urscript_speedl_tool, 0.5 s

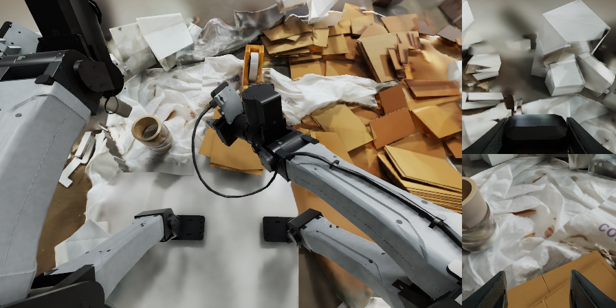R -46 401 247, -69 48 55, 64 5 76, 45. L -350 284 263, -80 46 38, 33 -18 93, 39. Camera 561, -1 95 32, 100 1 0

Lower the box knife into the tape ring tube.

speedl(in_tool([-0.016, 0.040, -0.048, 0.12, 0.20, -0.08]), a=5) # right
rq_move(137) # right
speedl(in_tool([-0.047, 0.010, -0.082, -0.17, 0.32, 0.22]), a=5) # left
rq_move(255) # left
